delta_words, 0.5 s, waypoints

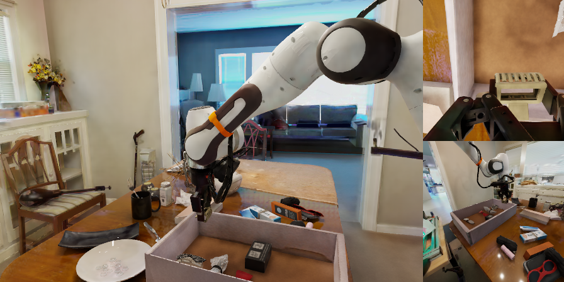R -25 407 860, 4 100 8, -35 9 -93, 52. Camera 539, 0 19 98, 100 1 0

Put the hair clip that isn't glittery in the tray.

R left 10 down 73 away 8 tipaway 1 cw 2 close 40
